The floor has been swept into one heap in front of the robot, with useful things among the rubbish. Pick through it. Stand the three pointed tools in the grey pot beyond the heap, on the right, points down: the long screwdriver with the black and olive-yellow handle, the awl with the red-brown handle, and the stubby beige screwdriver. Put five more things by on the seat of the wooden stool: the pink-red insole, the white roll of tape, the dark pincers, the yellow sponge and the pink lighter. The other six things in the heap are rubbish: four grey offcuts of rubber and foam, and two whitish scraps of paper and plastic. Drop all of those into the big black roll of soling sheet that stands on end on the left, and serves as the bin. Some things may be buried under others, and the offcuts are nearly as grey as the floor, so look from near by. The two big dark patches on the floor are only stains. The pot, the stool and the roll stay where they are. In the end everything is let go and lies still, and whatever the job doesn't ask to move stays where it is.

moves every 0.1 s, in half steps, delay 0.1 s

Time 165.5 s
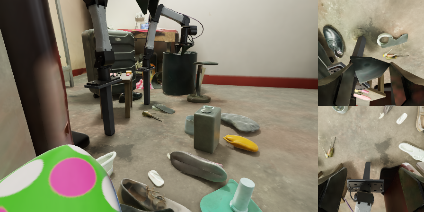C520 R489472441545588486469501405087 L541520627497599512566511425056

L501456574506496492490
L500462572506498492490
L499464574507498494490
L498460589506496492490
L501470576506496492490
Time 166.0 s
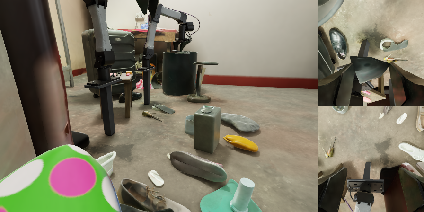C520 R489472441545588486469501405087 L539513641501599515571510430056

L501480576505498495490
L503486577503500497490
L505482593503498493490
L508490578503498495490
L505498577501500494490
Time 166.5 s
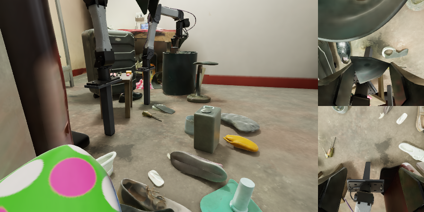C520 R489472441545588486469501405087 L537507657504598519576509436056

L508502578501500494490
L509502594502498489490
L510504580502498491490
L513508581502500489490
L516512587503502487490
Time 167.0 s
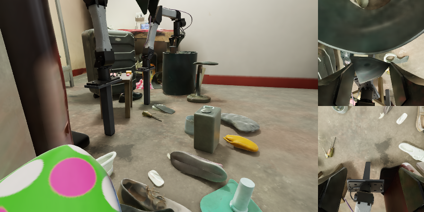C520 R489472441545588486469501405087 L534505669505598521580508440056

L518514594505500485490
L514520595507498484490
L520520586509500484490
L529518580511504483490
L532516575511504483490
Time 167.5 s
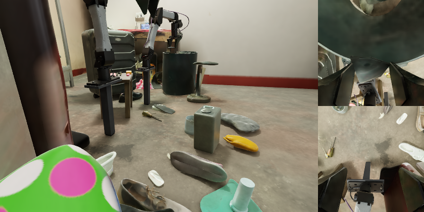C520 R489472441545588486469501405087 L531507681508598520583505444056

L531512565511504485490
L528512559509504486490
L527512555509502486490
L528514557509502486490
L526514560509502488490
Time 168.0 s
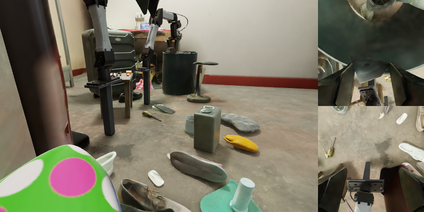C520 R489472441545588486469501405087 L531509686511597522583503444056

L528516557509502488490
L528514557509502488490
L527512553509502488490
L526510549509504488490
L527508545510504490490
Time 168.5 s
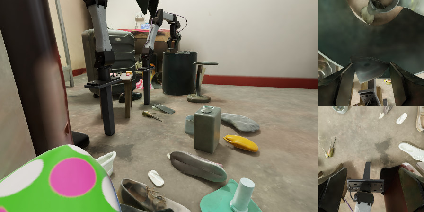C520 R489472441545588486469501405087 L531510689512597523584502445056

L526508541510504490531
L525508539508504490531
L525510539508504490528
L522508534506502492500
L516504525505502495500
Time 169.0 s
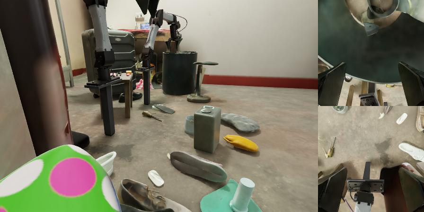C520 R489472441545588486469501405087 L533511692515596524583501445086

L509498514
L505496505
hold
hold
hold
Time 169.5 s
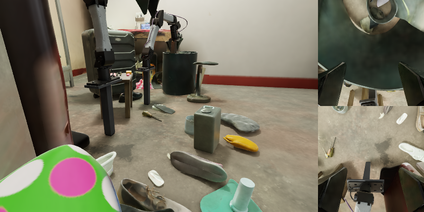C520 R489472441545588486469501405087 L535511695517595526583501444086

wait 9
L493500469501506504500
L488500439501514506500
L486498438503516505500
L490478430509520504500
L496468429515524503500
L491474416515528505500
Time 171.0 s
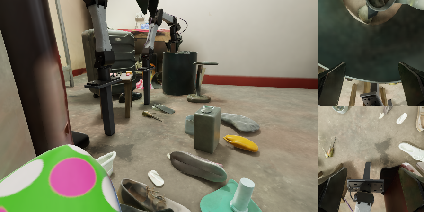C520 R489472441545588486469501405087 L532514685515597521579501439086

L492478440513522505500
L491486443513520505500
L488494439514520507500
L481502416512526509500
L487492435512522506500
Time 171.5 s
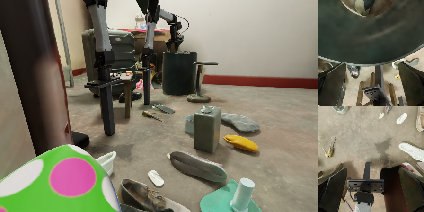C520 R489472441545588486469501405087 L530514670514597521569506428086

L488494441513522505500
L487504442513522505500
L482518422512526509500
L486510440512520506500
L489512445513520503500
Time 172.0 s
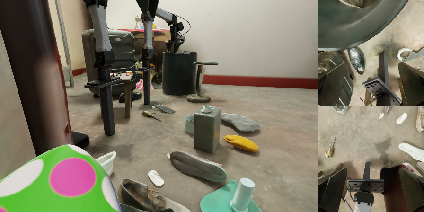C520 R489472441545588486469501405087 L528516654513597521557510418086

L489520445513520503500
L486532429512524508500
L490522447509518504500
L491524453511516504500
L493530450511516502500
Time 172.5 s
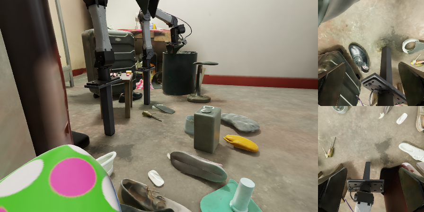C520 R489472441545588486469501405087 L526522642512597520543514411086

L489542435509520504500
L490532449509514502500
L494532454508510500500
L495536452510510500500
L492546438508516500500
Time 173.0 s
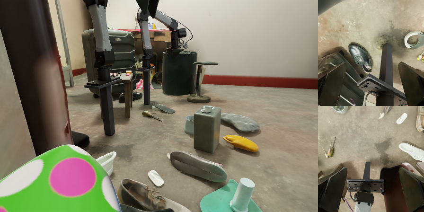C520 R489472441545588486469501405087 L524530630510598520530516406086

L492536455508512500500
L493536459508510498500
L496538454508510498500
L492550440506514501500
L492540455506510501500
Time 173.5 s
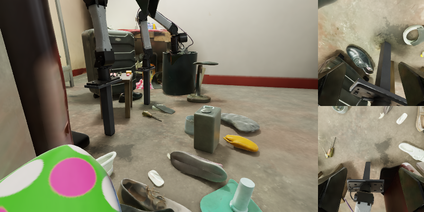C520 R489472441545588486469501405087 L523538618510598519516517403086

L492544457506508501500
L489552451507510503500
L484562440505514505500
L486550456505510505500
L488546456505510503500
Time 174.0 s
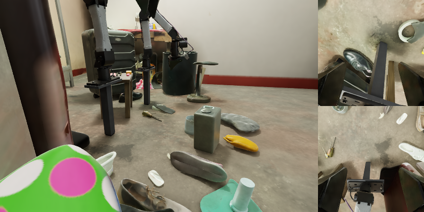C520 R489472441545588486469501405087 L522547606509598518503518402086

L490548449504512501500
L485556436505518505500
L483546455505512505500
L488544456505510503500
L488546449504512501500
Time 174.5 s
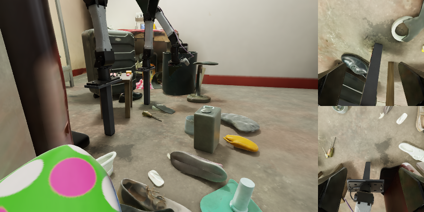C520 R489472441545588486469501405087 L522556595509598517491518402086

L485554436505518503500
L488542449505514503500
L497538449502514502500
L505538439500514498500
L505546425498520500500
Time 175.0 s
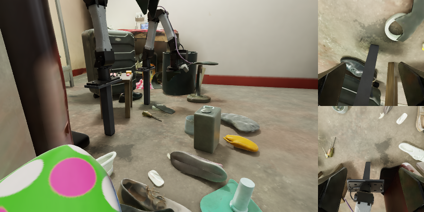C520 R489472441545588486469501405087 L519565585506598518478519404086

L502536438498516498500
L501538440498514500500
L498542439498514500500
L495552425497520503500
L493542442497516503500
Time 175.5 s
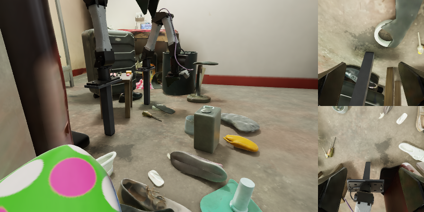C520 R489472441545588486469501405087 L520573573508598517464518408086

L489544445497514503500
L487550445498514502500
L482558440499518504500
L481548453498514502500
L487544468498508502500
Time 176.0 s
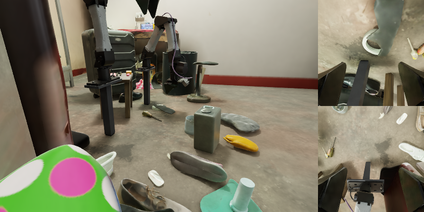C520 R489472441545588486469501405087 L518584561507599514452516414086

L492542481498504500500
L493544487500504502500
L488540491
L490532490
L490526490500504500500
